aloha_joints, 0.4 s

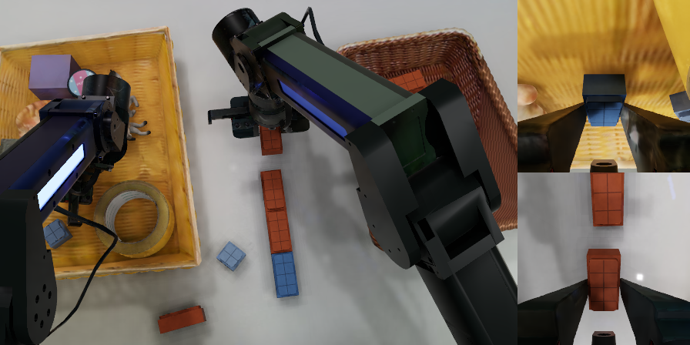R joints 16 158 119 -51 1 26, 464 -104 50, -1 -2 -100, 15 99 -2, 31. L joints -18 164 115 -42 -35 -94, 478 222 23, 12 56 -82, -98 22 1, 31. Camera 210 -22 802, 25 -6 -97, -24 -97 0
[-0.321, 2.866, 2.010, -0.729, -0.607, -1.632, 0.37, 0.273, 2.754, 2.082, -0.895, 0.023, 0.462, 0.37]

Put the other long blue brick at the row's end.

[-0.321, 2.866, 2.009, -0.729, -0.607, -1.632, 0.00, 0.283, 2.796, 2.078, -0.835, 0.018, 0.436, 0.00]
